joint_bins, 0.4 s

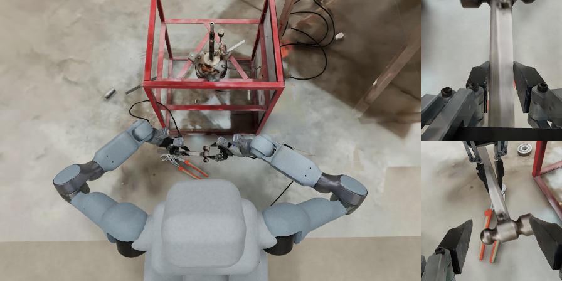R joints -25 30 -36 114 47 -31 -26, 356 -21 322, 12 72 -68, 95 -29 -14, 61. L joints 17 -37 44 -87 -27 10 59, 371 90 235, -17 -66 -73, -99 9 14, 23. Camera 29 -9 1514, 31 -1 -95, -1 -100 1

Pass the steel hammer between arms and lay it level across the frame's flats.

135 126 120 128 132 130 131 152 122 113 127 137 136 120 147 0
